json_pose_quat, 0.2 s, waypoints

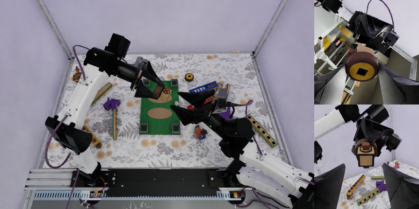R 182 -52 377, 43 76 49, 90 -40 -17, 63. L 221 17 381, -21 -91 -36, 40 -41 82, 51. Camera -169 11 944, 51 1 -86, 1 -100 -1
{"right": {"position": [0.182, -0.052, 0.377], "rotation": [0.505, -0.457, -0.210, -0.702], "gripper": 0.063}, "left": {"position": [0.221, 0.017, 0.381], "rotation": [0.530, 0.816, 0.115, -0.201], "gripper": 0.051}}

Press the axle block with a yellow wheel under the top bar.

{"right": {"position": [0.183, -0.048, 0.362], "rotation": [0.504, -0.468, -0.216, -0.693], "gripper": 0.064}, "left": {"rotation": [0.530, 0.816, 0.114, -0.202], "gripper": 0.011}}
